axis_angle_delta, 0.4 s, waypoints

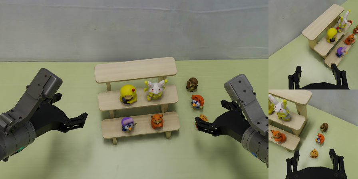R 452 -127 121, 67 37 -64, 50 -86 2, 72. L 458 204 172, 60 -51 -62, -65 -76 0, 72. Camera 121 75 905, 46 -2 -89, -4 -100 0

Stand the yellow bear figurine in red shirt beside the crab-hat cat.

done
